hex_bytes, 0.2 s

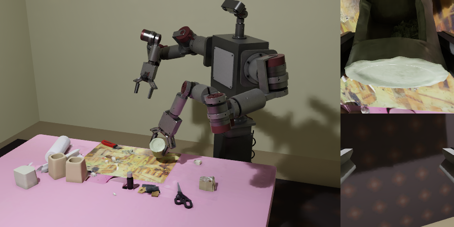R -168 725 2285, -28 95 -11, -86 -20 47, 82. L -58 795 1696, -36 91 22, 69 41 -59, 71. Camera 869, 0 34 94, 100 0 0

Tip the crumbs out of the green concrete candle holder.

8008008008008008000247EC80D7E57F367F8FDA5C
